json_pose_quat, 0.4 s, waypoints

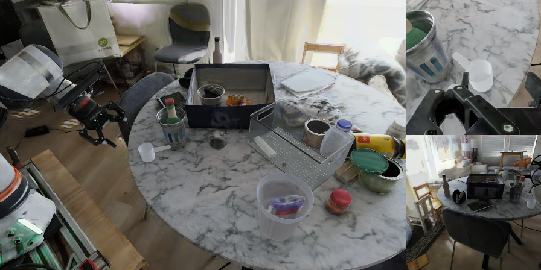R 312 -13 101, 29 -76 -58, -96 -21 -21, 72. Camera 115 -583 577, 51 54 -67, 68 -73 -7
{"arm": {"position": [0.312, -0.013, 0.101], "rotation": [0.208, 0.662, -0.593, 0.408], "gripper": 0.072}}

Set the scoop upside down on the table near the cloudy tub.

{"arm": {"position": [0.317, 0.004, 0.070], "rotation": [0.264, 0.738, -0.409, 0.467]}}
